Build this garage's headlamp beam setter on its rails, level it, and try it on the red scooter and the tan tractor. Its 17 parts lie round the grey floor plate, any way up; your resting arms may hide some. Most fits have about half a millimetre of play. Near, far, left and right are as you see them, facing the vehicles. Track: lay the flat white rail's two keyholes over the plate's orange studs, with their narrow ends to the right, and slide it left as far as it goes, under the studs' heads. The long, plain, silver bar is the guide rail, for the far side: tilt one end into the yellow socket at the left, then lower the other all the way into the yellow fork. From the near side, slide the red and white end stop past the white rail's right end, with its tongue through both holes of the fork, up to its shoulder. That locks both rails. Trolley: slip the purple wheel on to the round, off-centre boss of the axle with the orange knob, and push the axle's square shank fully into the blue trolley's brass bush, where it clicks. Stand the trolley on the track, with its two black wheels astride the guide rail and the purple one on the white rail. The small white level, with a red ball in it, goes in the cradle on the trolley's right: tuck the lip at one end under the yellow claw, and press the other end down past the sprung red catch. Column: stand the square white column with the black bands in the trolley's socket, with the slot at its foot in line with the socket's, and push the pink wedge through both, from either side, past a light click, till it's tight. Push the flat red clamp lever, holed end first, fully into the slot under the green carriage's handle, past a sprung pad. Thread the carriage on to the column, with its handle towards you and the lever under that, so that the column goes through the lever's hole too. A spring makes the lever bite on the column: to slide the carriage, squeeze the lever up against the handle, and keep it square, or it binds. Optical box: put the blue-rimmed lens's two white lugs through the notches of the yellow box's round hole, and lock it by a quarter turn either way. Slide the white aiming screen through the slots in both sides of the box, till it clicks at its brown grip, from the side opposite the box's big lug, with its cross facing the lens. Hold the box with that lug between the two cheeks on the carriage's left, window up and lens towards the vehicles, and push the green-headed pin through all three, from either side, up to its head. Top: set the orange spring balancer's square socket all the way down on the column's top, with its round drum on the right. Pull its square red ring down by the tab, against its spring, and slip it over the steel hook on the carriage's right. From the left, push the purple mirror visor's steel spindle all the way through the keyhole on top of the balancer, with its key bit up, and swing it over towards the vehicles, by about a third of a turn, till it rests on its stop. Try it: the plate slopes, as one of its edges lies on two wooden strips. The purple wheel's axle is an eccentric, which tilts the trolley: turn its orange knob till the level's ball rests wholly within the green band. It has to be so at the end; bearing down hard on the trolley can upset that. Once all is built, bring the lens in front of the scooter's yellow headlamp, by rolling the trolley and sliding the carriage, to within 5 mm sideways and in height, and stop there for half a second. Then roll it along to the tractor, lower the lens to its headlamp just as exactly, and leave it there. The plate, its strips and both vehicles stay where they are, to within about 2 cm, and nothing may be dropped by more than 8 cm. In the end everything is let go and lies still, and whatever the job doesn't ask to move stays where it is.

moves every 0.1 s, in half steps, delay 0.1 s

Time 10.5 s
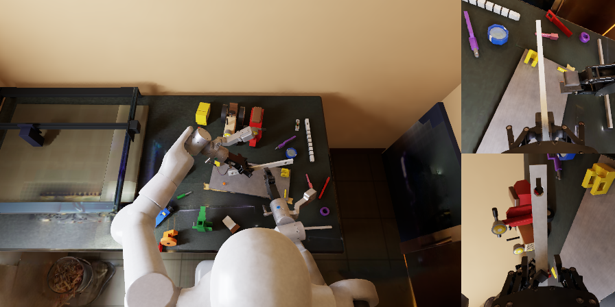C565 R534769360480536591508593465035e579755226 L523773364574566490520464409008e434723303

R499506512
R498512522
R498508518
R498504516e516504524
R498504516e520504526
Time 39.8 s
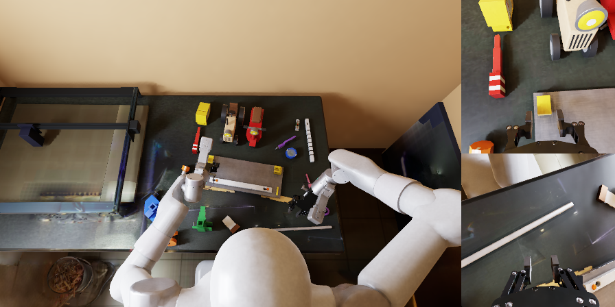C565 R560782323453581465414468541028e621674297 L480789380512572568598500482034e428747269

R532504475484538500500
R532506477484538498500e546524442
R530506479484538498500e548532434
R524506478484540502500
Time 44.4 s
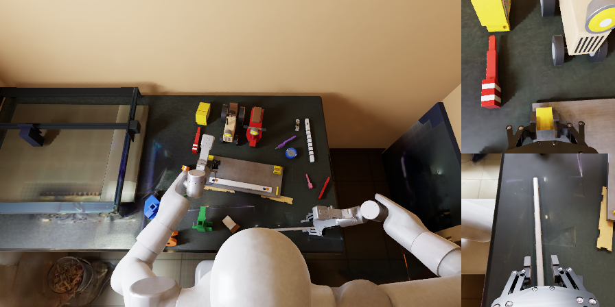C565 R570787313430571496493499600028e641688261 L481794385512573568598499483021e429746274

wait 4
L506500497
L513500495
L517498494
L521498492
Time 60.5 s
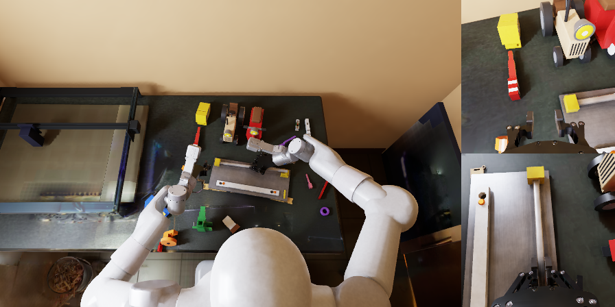C565 R522790375438578509517503598010e603702309 L472780376521559578597499475031e413740259

R496512500501500508492
R500514498501500508492
R502514498501500508492
R502516498501500510492
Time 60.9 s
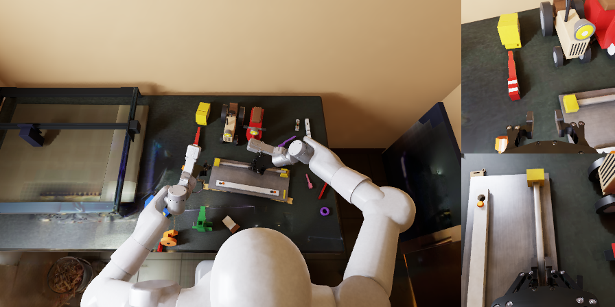C565 R521792375434575510517502599010e603704309 L472780376521559578597499475031e413740259

R502516498501500510492
R502510498
R502504498
hold
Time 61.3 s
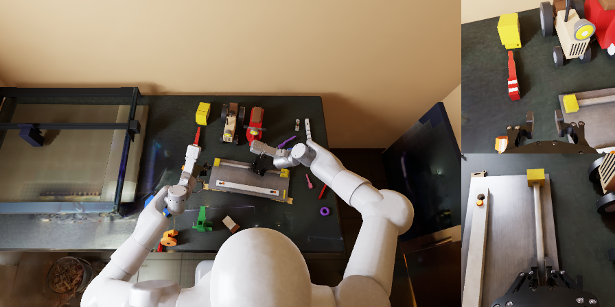C565 R521794375430571511517502599010e603707308 L472780376521559578597499475031e413740259

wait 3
R500502500500500500514
R500502500500500500508
R500502500500500500506
hold
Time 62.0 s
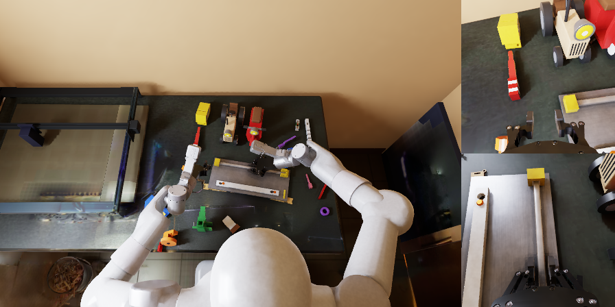C565 R521794375430571510517502599018e604707308 L472780376521559578597499475031e414740259

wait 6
R520480496 L491498511490496503500
R541458492 L480498524480492504500
R544458500 L483488529484494502500
R524476504 L479486534482492504500
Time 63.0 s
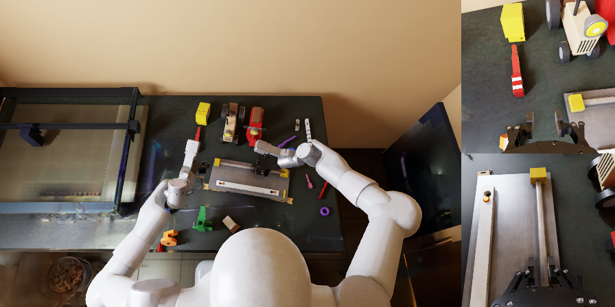C565 R525790373430571510517503599018e607705306 L470780378518566573597499478031e416741264

R506492501 L472490540475492506500
L481484534486494503500
L483490531488494503500
L484504525484494502500e509478549
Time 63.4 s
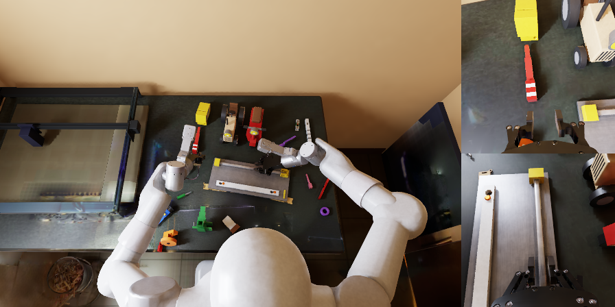C565 R527789373430571510517502599018e609703305 L466779384512576564598499482031e420740274

L485498531486494503500e503470553
L484498521489496505500
L493504513492498503500
L501510510492498501500e498478526
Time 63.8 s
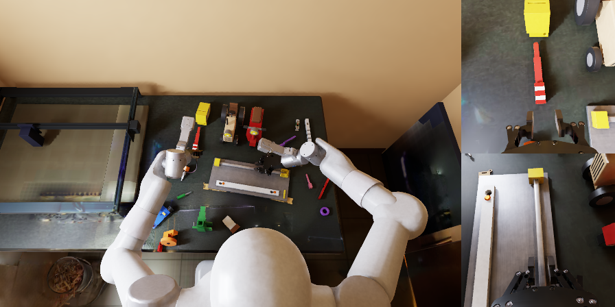C565 R527788374430571510517502599018e609703305 L463780388509582557599499486031e422737282

L499512510492498501500e491472527
L491508513494498503500
L493508511494498503500
L499508508494498503500
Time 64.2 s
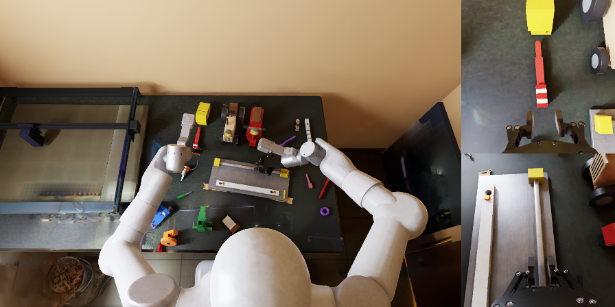C565 R527788374430571510517502599018e609703305 L463782390507585552599499488031e422733286

L501508506494498501500e492472521
L500504504e485472515
L487498505
L496498502
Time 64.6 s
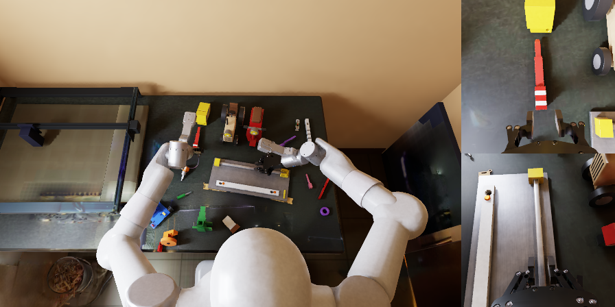C565 R527788374430571510517502599018e609703305 L463783391507587549599499489031e422730289

hold
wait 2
L499518510
L500532516
L502536516
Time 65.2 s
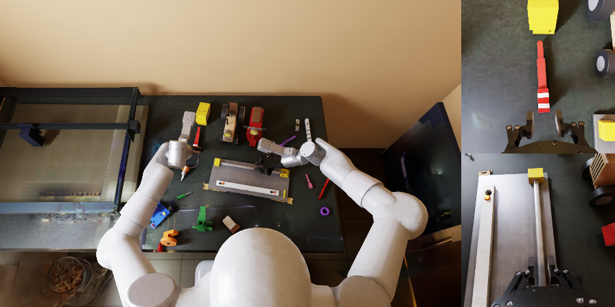C565 R527788374430571510517502599018e609703305 L463785393506587550599499489031e422730290

L503528514e501486514
L501516508e495482512
L497510508
L497512508
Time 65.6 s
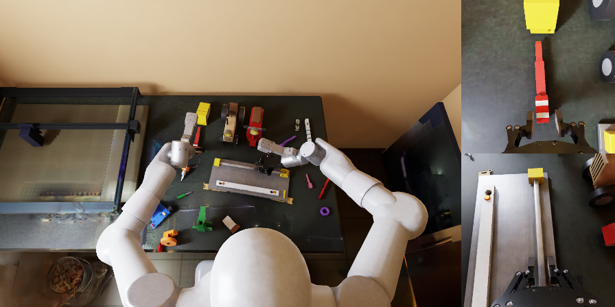C565 R527788374430571510517502599018e609703305 L463790395506587549599499489031e423728292

L499514508
L501512506
L502506504
L502508504
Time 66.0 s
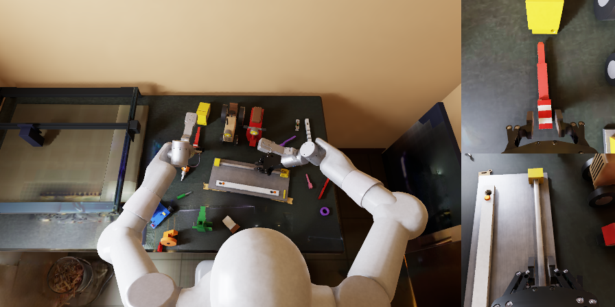C565 R527788374430571510517502599018e609703305 L463793396506587549599499489031e424728293

L501510506e499488510
L500508504e495486508
L496502504
L498502504
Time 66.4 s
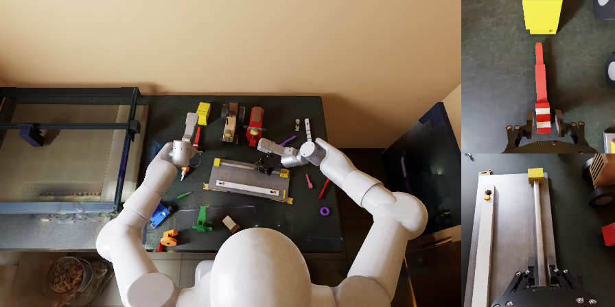C565 R527788374430571510517502599018e609703305 L464794397506587549599499489031e424726295

L500502500500500500469
L500500500500500500469
L500500500500502500480
L502500500500502500483
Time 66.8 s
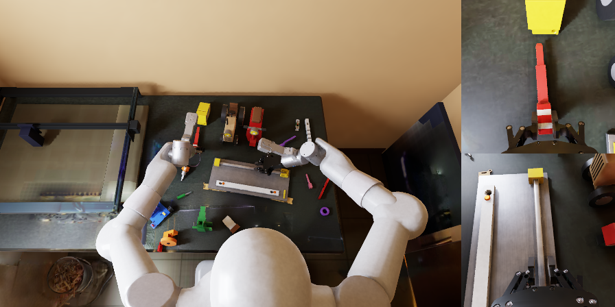C565 R527788374430571510517502599018e609703305 L463794397506587549599499489018e424726295

L500500500500500500483
L498500500500500500483
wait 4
L500464500
L500430500
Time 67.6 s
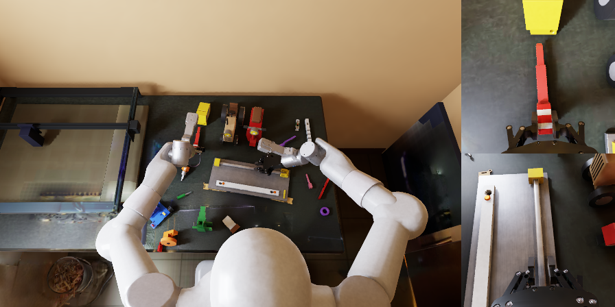C565 R527788374430571510517502599018e609703305 L463794397506587549599499488018e424726295

L501440506
L501476506
hold
hold
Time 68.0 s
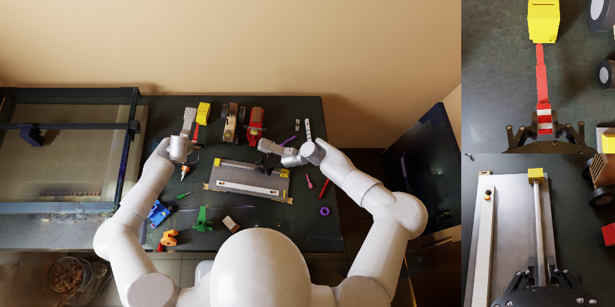C565 R527788374430571510517502599018e609703305 L463786397506587550599499489018e421724294

hold
R502500500498498496507 L490486475
R502500500499498492507 L476472452
R502498500499498492505 L465468442
L479480464
R500500498499498494500 L486480460
